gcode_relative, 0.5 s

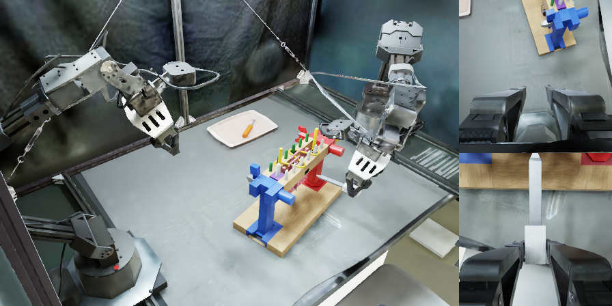R -230 -41 156, 23 7 -97, 22 -98 -2, 20. L -13 295 304, -4 -46 -89, -100 10 -1, 23. Camera -573 586 755, 63 -49 -60, -62 -79 0

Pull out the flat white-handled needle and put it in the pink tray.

T1 G91 G1 X5.3 Y2.0 Z0.0 A0.1 B-0.1 C-0.4 S0.0
T2 G91 G1 X0.0 Y0.0 Z0.0 A0.0 B0.0 C0.0 S23.0
